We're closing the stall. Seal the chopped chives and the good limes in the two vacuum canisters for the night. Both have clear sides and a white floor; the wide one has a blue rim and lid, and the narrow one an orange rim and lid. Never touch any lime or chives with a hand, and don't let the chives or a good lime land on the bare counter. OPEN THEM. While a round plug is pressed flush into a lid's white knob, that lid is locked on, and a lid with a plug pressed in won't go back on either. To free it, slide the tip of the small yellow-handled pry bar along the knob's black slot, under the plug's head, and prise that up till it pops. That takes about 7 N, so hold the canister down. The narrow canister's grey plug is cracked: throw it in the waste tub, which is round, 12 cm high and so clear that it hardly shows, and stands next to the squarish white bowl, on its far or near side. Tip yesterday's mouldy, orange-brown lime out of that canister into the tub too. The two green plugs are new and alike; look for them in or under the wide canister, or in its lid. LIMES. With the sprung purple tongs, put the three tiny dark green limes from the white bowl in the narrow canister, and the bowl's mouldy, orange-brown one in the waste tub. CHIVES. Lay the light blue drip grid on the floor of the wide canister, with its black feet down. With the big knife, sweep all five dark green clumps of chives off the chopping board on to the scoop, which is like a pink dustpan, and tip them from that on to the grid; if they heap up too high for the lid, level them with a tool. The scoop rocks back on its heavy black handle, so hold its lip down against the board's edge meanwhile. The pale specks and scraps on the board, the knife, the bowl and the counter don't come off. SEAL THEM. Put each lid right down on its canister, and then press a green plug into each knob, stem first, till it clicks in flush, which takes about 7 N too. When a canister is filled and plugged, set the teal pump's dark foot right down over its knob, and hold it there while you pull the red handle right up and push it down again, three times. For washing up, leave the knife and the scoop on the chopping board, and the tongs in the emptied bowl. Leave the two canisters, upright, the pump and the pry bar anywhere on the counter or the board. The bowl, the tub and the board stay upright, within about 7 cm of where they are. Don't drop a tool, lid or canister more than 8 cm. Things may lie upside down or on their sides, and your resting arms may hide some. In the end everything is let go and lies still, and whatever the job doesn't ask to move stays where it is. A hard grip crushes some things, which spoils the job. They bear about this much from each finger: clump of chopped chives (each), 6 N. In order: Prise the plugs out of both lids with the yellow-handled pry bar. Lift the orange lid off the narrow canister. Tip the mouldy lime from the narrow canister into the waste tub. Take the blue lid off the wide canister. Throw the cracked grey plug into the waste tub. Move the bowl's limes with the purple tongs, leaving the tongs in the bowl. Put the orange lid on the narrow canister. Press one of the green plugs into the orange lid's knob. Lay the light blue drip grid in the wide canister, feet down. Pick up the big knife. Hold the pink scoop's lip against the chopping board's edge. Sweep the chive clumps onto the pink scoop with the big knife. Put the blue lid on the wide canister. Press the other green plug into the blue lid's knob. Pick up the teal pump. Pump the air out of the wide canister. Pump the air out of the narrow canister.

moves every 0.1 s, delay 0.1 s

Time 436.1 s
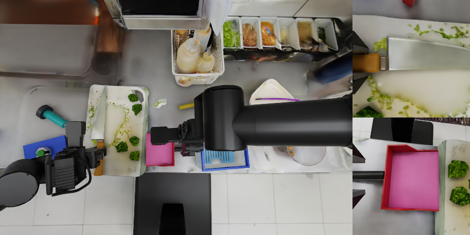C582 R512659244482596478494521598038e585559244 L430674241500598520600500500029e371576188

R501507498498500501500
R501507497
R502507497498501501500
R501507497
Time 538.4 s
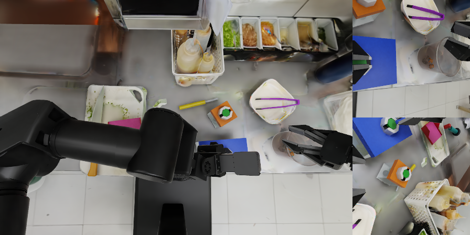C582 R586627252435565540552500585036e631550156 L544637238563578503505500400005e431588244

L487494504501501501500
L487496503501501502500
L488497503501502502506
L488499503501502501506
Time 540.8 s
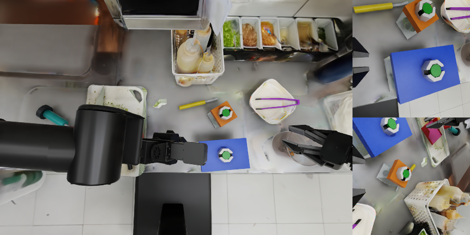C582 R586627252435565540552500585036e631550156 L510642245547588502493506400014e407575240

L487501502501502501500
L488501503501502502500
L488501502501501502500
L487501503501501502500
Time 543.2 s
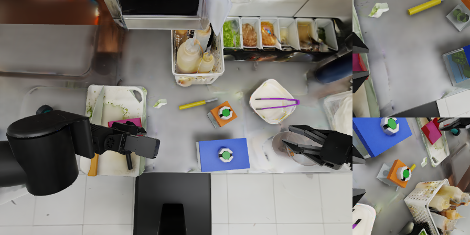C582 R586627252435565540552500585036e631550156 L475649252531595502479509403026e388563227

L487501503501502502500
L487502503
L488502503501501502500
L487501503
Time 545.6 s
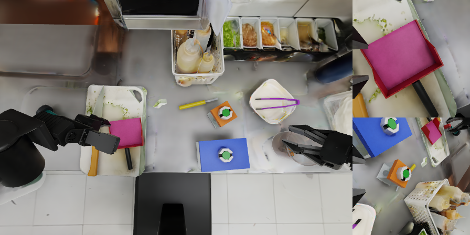C582 R586627252435565540552500585036e631550156 L441656259513599505465509407039e376559211

L488501504501502502500
L487502503
L488502503501501502500
L487502503501501502500
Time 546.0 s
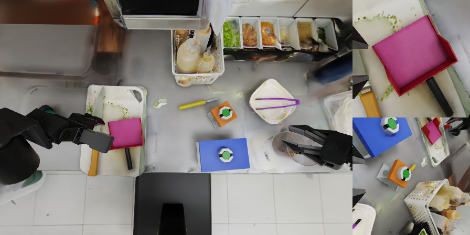C582 R586627252435565540552500585036e631550156 L435657260510599506463509408039e375559208

L488501503501502502500
L486501504
L487502503501501502500
L486502503501502503500
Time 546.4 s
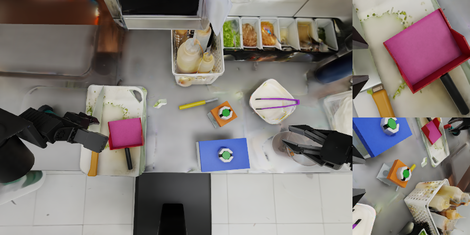C582 R586627252435565540552500585036e631550156 L430659261507600507461509408039e374559206

L487502503
L487502504501501501500
L487501504501501502508
L488501503500502502508
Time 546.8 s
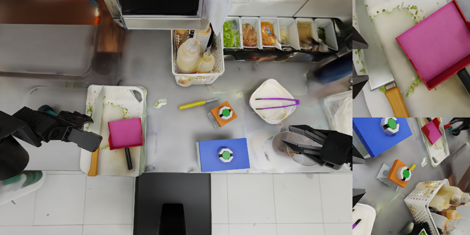C582 R586627252435565540552500585036e631550156 L424660263504600507458508409040e373559204

L487502503501502502506
L486502503
L487502503501501502500
L487501504501501503500
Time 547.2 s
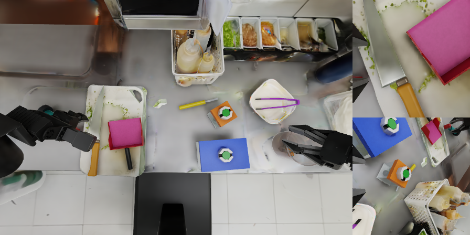C582 R586627252435565540552500585036e631550156 L418661264501600508456508410047e373560202

L488502503500502502500
L488502503501502502500
L487502504501501502505
L487502503501501501505
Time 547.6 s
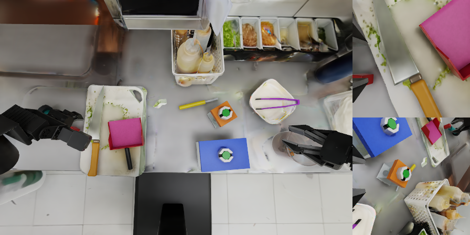C582 R586627252435565540552500585036e631550156 L413662265497600509454507411047e372560201

L486501504501501502500
L487502503501501502500
L487502504501502502500
L487502504501502502500
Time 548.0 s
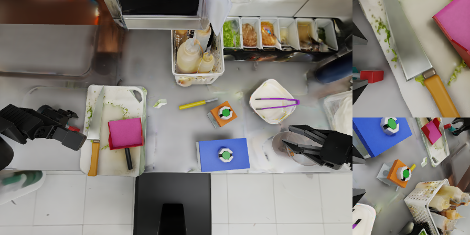C582 R586627252435565540552500585036e631550156 L407663266495599510452506412051e372560200

L487501504
L488501503501501502500
L493500503
L495501502
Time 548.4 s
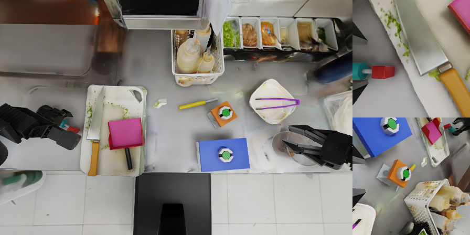C582 R586627252435565540552500585036e631550156 L401664267492599511451506413051e371561199

L492501503500502501500
L491501503
L493501503501501501500
L493500503
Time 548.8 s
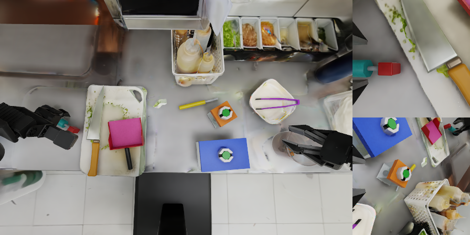C582 R586627252435565540552500585036e631550156 L398665268490599512449505414051e371561199

L494501502500501501500
L494500502
L496500502501501501500
L496500502
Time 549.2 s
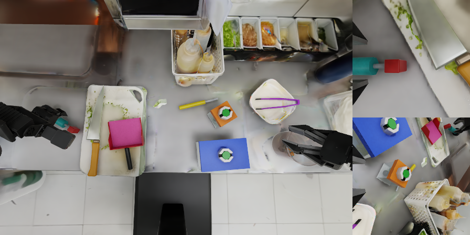C582 R586627252435565540552500585036e631550156 L395666268489599512448505414051e371561199

L497500502
L497500502500501501500
L497500502
L497501502
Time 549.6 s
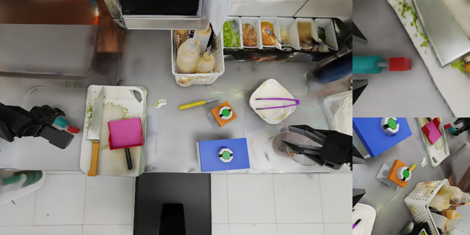C582 R586627252435565540552500585036e631550156 L393666269488598513448504415051e371561198

L497501502501501500500
L497501501
L497501500500501501500
L497501501
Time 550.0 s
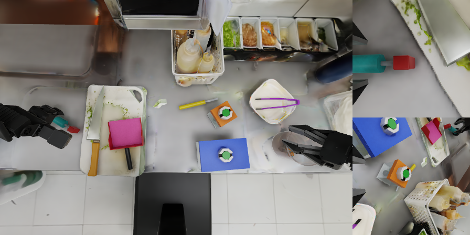C582 R586627252435565540552500585036e631550156 L391666270487598514447505415051e371561198

L497501501
L498501501
hold
hold
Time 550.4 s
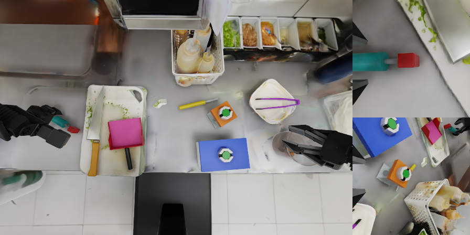C582 R586627252435565540552500585036e631550156 L390667270486598514447504415051e371561199

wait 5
L498501503500500501500
L495503505499499502500
L493504505498498502500
L494504505
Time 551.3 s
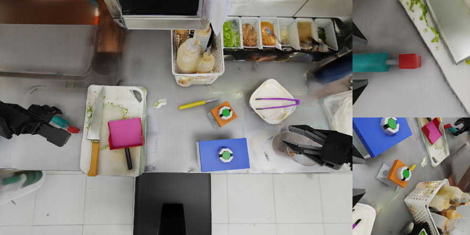C582 R586627252435565540552500585036e631550156 L389668271485598512448503415051e372561201

L495504504499499502500
L497505502
L498505501
L498505500
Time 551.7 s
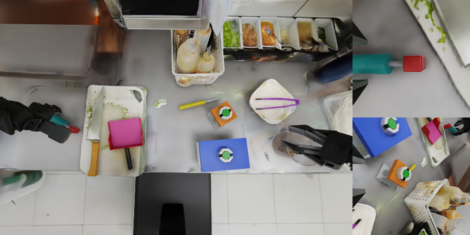C582 R586627252435565540552500585036e631550156 L388669272483598511448501414051e373560204

L498505500
L498505500
L498505500
L498504499
